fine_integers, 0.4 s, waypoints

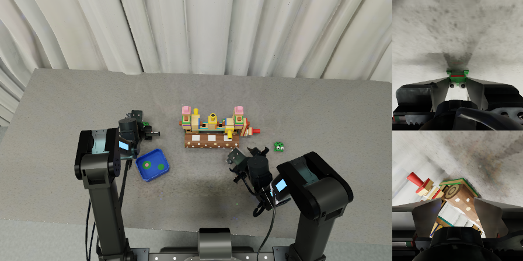R 364 -141 69, 78 13 -61, -53 66 -54, 50. L 511 273 19, 71 -4 -71, 6 100 0, 28. Camera 55 30 936, 43 1 -90, -1 -100 -2
36404,-14111,6851,-9892,20152,-3137,4984,51050,27323,1944,654,23553,-276,2827

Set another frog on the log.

36680,-20545,5682,-4702,21834,-1052,4904,51060,27332,1943,654,23560,-276,0
